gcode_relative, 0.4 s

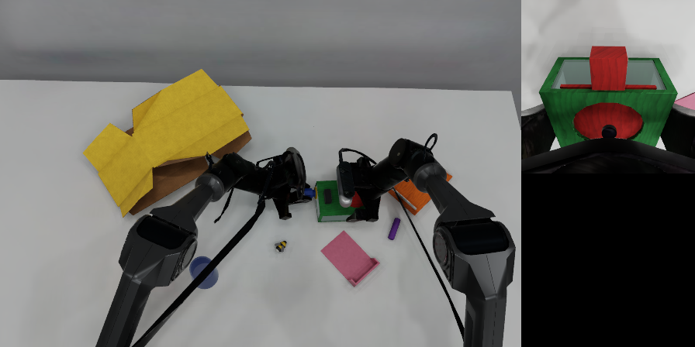R 442 -163 26, -3 36 -93, -100 -8 1, 83. L 455 -59 29, 8 -76 -65, 99 10 0, 24. Camera 37 43 1065, 41 0 -91, 2 -100 1

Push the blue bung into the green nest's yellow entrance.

T1 G91 G1 X0.1 Y-0.3 Z-0.4 A0.0 B0.0 C0.0 S42.3
T2 G91 G1 X0.5 Y-0.7 Z-0.1 A0.0 B0.0 C0.0 S0.0
